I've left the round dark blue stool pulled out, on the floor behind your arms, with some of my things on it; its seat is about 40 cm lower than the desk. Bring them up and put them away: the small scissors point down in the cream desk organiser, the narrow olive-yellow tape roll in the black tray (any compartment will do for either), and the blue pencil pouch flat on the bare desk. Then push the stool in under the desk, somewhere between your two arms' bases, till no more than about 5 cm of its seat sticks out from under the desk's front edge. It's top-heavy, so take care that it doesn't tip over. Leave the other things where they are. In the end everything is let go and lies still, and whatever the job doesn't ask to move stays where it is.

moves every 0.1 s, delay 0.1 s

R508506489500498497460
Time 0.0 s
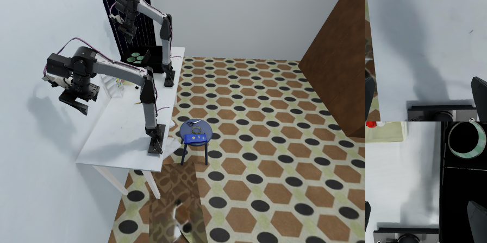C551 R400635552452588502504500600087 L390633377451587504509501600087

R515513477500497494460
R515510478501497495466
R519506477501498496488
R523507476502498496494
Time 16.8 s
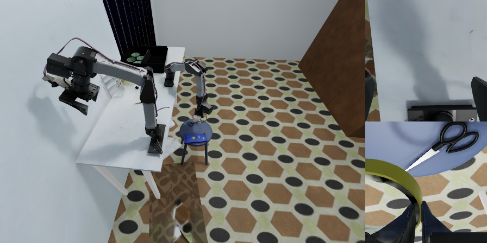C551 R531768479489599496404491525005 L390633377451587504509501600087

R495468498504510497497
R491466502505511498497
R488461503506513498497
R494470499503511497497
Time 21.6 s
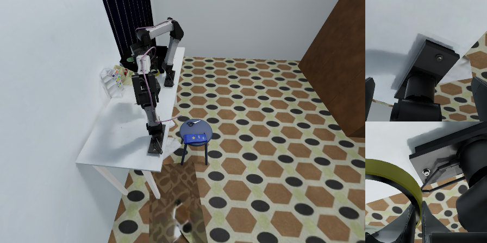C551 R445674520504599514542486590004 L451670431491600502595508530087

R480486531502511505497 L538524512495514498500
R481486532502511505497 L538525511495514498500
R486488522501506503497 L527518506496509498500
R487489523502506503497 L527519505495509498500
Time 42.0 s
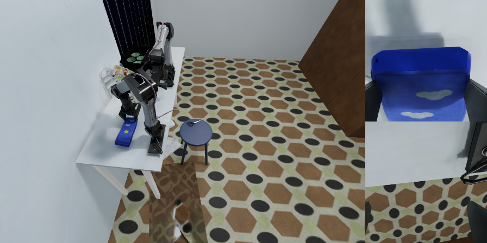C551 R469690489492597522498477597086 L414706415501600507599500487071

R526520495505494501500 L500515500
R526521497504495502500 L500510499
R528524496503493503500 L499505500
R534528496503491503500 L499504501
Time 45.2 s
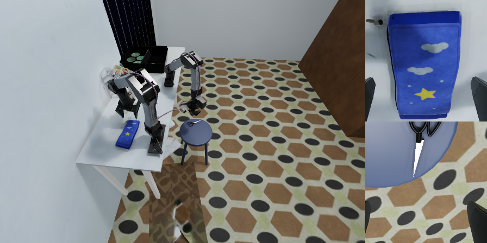C551 R522763484482598499444490582086 L414694415503600507599498486087

R490538511505504498500 L497494502
R489537508504506496500 L498497500
R492540504502507493500
R488545508503507493500
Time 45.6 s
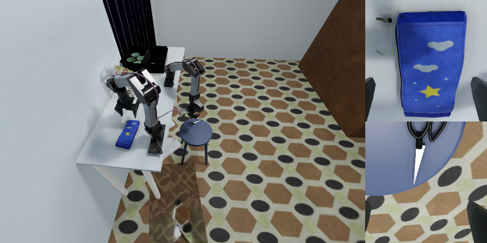C551 R521775485489599500446494584086 L413692415501600508599500486087

R486538513505506496500
R488533512504505496500
R492528506502505495500
R492527506502505496500
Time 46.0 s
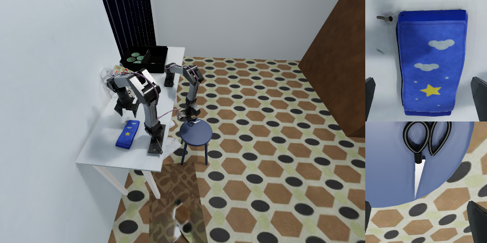C551 R519786487495600502450496586086 L413692415501600508599500486087

R490524508503505497500
R491521508503504497500
R492518507502504498500
R492517506502504498500
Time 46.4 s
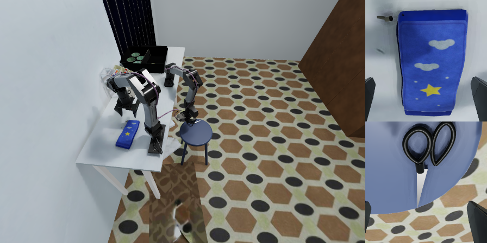C551 R518791488499600502452498588086 L413692415501600508599500486087

R491516507502503499500
R491516507502503499500
R491516507502503499500
R491514507503503499500
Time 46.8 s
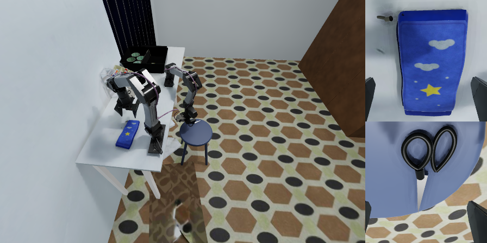C551 R518794489502600501453500588086 L413692415501600508599500486087

R492511506503503500500
R492508505502502500500
R493507505
R492507506
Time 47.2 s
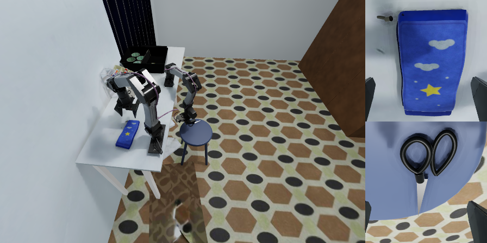C551 R518795488503600502454500589086 L413692415501600508599500486087

R492507507503502501500
R493506506
R496504503
hold
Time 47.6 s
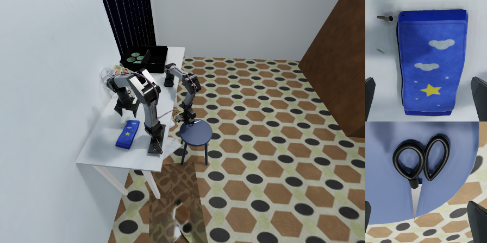C551 R516796490502600504455498589086 L413692415501600508599500486087

hold
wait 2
R499510500500500499500
R498520499501500497500
R497518501
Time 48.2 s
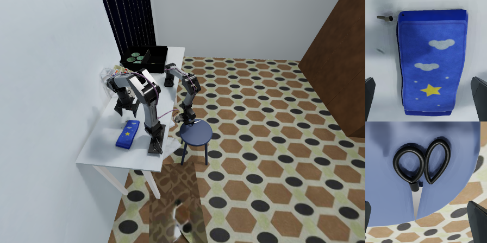C551 R516799489503600504456498590086 L413692415501600508599500486087

R497516501
R500514499500498497500
R501515497500498497500
R499513499
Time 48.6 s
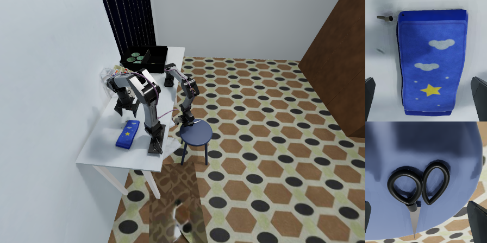C551 R515805489505600505457497590086 L413692415501600508599500486087

R500510500
R501508500
R501508501
R500508501
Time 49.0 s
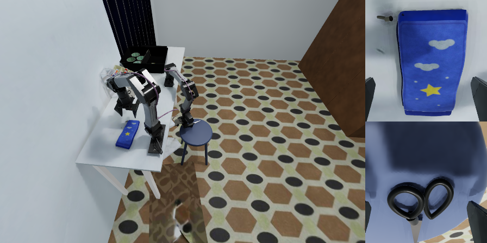C551 R515809489506600506457498590086 L413692415501600508599500486087

R499508501500499499500
R500506501
R500503501
R499503501
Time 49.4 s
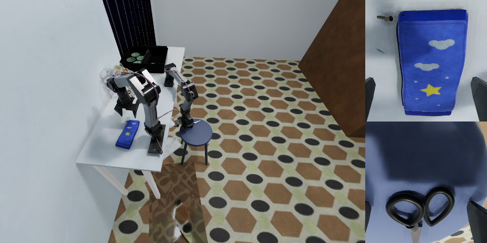C551 R515810489507600506458497591086 L413692415501600508599500486087

R499503501
R499503501
R499503501
R499503501
R499503501
R499503501
R499503501
R499503501
R499503501
R499503501
R499503501
R499501501
R499499501
R499499501500498501460
R499499502500498501460
R499499501500498501460
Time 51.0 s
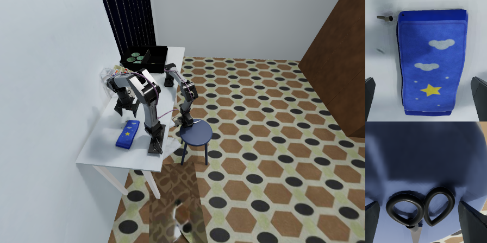C551 R515810489508600506457498590058 L413692415501600508599500486087

R499499501499498500460
R500499501499498500460
R499499502500499501460
R499499502
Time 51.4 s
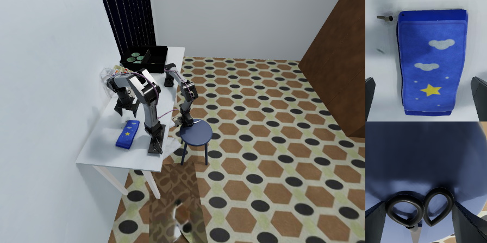C551 R515810489508600506457498590058 L413692415501600508599500486087

R498499501
R499487500
R499476500
R502458496
R508445485496500498490
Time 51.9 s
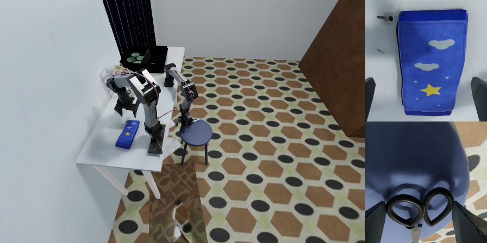C551 R512806494505599510457493590058 L413692415501600508599500486087

R512457479495500497490
R511476481495500497490
R506491489
R503494495
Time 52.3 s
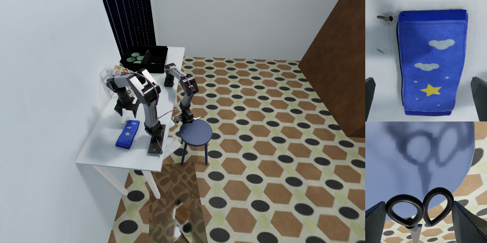C551 R514797490507600506456497590058 L413692415501600508599500486087

R504494494
R504494494
R504494493
R505494492
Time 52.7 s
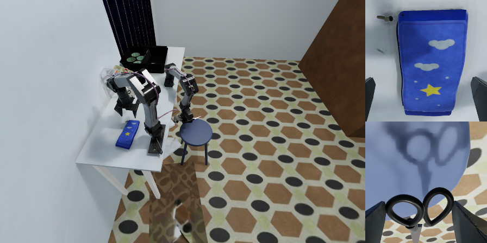C551 R514796490507600507456497590058 L413692415501600508599500486087

R504496494
R502498496
hold
hold
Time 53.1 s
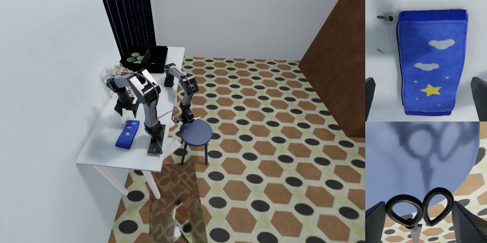C551 R515795489508600505456499590058 L413692415501600508599500486087

hold
R503485499501496503490
R505470499502492505490
R510449493500486506490
R514439491498481506490
R513433490497478506490
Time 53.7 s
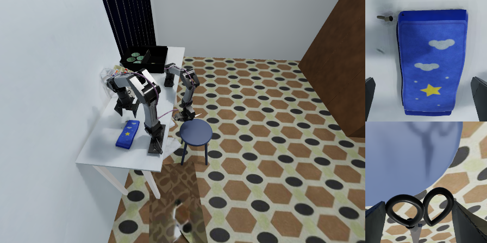C551 R516780489500599510448491585058 L413692415501600508599500486087

R510433492496478506490
R504434494496480506490
R500435495495481506490
R494435495495484505490
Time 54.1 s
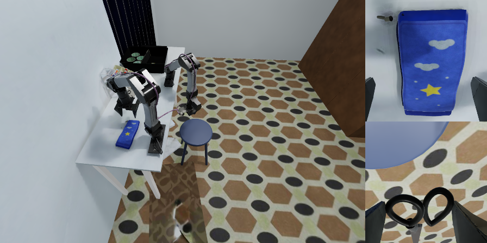C551 R519756487492599507433489573058 L413692415501600508599500486087

R491435496495486504490
R484436496495490504490
R480438496495493503490
R472441496495496502490
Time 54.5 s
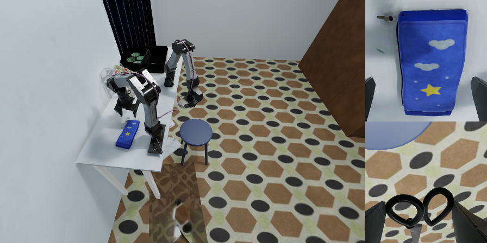C551 R516732486488599502425490565058 L413692415501600508599500486087

R465443496495499502490
R458446498495502502490
R455450499495503502490
R450455501494504502490
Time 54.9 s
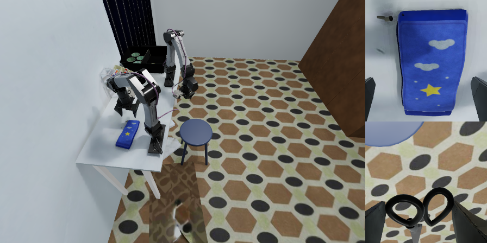C551 R504712485488599496428494569058 L413692415501600508599500486087

R446459504494505503490
R442463508494506504490
R440467510494507505490
R445475511495506506490
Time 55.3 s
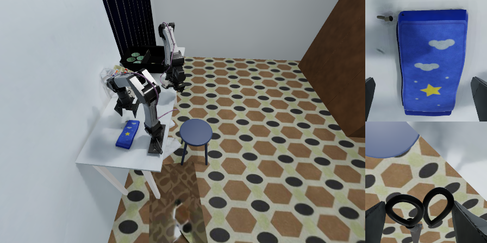C551 R485696487486598489436500577058 L413692415501600508599500486087

R452482511496504506490
R457486511497503506490
R469492510499502505490
R469492511500502506490
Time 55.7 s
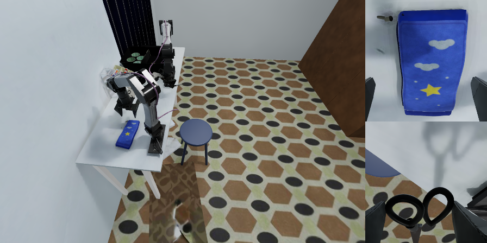C551 R471689489481597482442504582058 L413692415501600508599500486087

R466493514500504506490
R459490515499505507490
R469493512500503506490
R469494513501502507490
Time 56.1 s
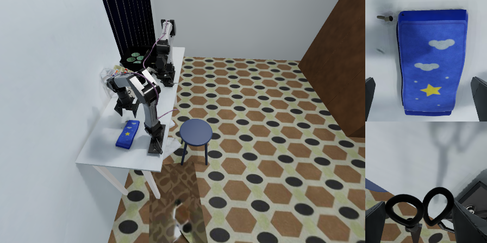C551 R460686492474594480449505586058 L413692415501600508599500486087

R466493516501503507490
R460490518500505508490
R470493515501503507490
R471493515502502507490
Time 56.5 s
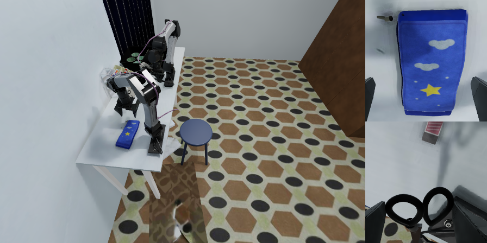C551 R449682497466592479456504590058 L413692415501600508599500486087

R468492516501504507490
R462489518500506509490
R470491512500503508490
R471490514501502508490
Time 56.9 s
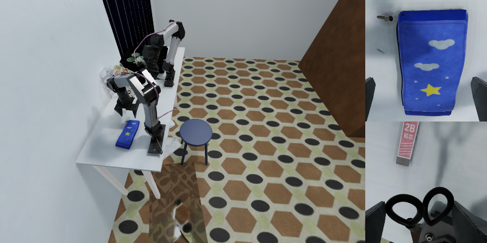C551 R439679502457588481463503593058 L413692415501600508599500486087

R468489516501503508490
R463486519500505509490
R472488513500502507490
R473487513500501507490
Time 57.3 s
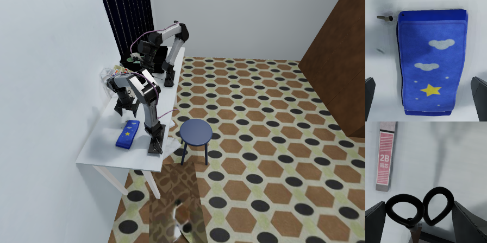C551 R429676509448584485471500596058 L413692415501600508599500486087

R470484514499502508490
R465481518498503509490
R473484512499501507490
R473482512499499508490
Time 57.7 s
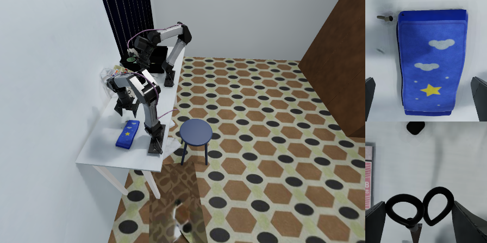C551 R420674516440579489479498598058 L413692415501600508599500486087

R469479514499500510490
R465476518499501511490
R472479513499499509490
R476481510499498507490
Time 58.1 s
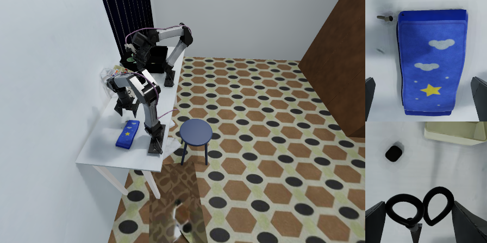C551 R411669523432573492484496599058 L413692415501600508599500486087

R478483508500497506490
R478483507500497507490
R480484506499497506490
R483486504499497505490
